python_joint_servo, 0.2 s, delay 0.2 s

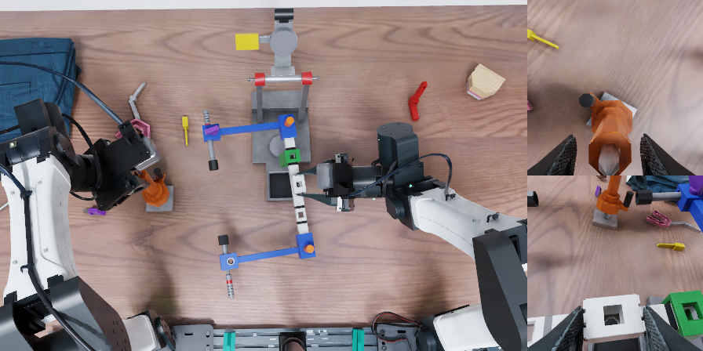R joints 15 95 37 14 -63 -58, 280 -19 113, 9 94 -32, 96 1 29, 35. L joints 21 87 67 -66 30 82, 285 275 151, 26 -43 -87, -87 -49 -2, 39. Camera 22 55 891, 33 0 -94, -1 -100 0
right.servo_j([0.270, 1.650, 0.638, 0.245, -1.092, -1.008])
right.gripper.move(0.035)
left.servo_j([0.359, 1.512, 1.174, -1.148, 0.517, 1.424])
left.gripper.move(0.039)

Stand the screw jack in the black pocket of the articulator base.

right.gripper.move(0.000)
left.servo_j([0.328, 1.515, 1.144, -1.105, 0.513, 1.385])
left.gripper.move(0.040)
